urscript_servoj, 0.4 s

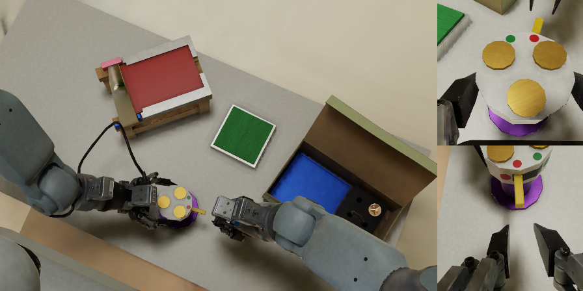R joints 10 40 -103 98 35 -3 -18, 275 -115 125, -6 52 -85, 99 12 0, 26. L joints -3 -62 121 -99 -62 -25 -32, 264 -19 118, 31 -71 -63, -91 -41 0, 78. Camera 140 -180 1380, 22 10 -97, 41 -91 0
servoj([0.1720, 0.7031, -1.7902, 1.7120, 0.6046, -0.0472, -0.3107]) # right
rq_move(189) # right
servoj([-0.0527, -1.0848, 2.1200, -1.7350, -1.0848, -0.4321, -0.5530]) # left
rq_move(58) # left

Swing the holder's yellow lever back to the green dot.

servoj([-0.0115, -1.0788, 2.0898, -1.6920, -1.0734, -0.4272, -0.5290]) # left
rq_move(160) # left
